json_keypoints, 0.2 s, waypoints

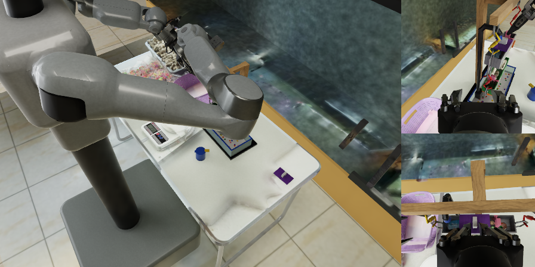R 542 -35 308, 50 7 -86, 2 -100 -8, 19. L 548 151 255, 37 -67 -64, -88 -48 1, 64. Camera -15 -706 1059, 35 53 -77, 83 -55 0
{"right": {"points": [482.2, -43.7, 411.9, 541.8, -15.6, 309.8, 542.4, -54.1, 306.9]}, "left": {"points": [503.9, 231.5, 331.8, 511.3, 130.4, 255.1, 584.7, 170.9, 254.6]}}

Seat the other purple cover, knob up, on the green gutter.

{"right": {"points": [459.9, -58.2, 426.0, 521.1, -29.9, 324.8, 521.7, -69.4, 321.9]}, "left": {"points": [504.0, 231.4, 331.9, 511.5, 130.3, 255.2, 584.8, 170.7, 254.8]}}
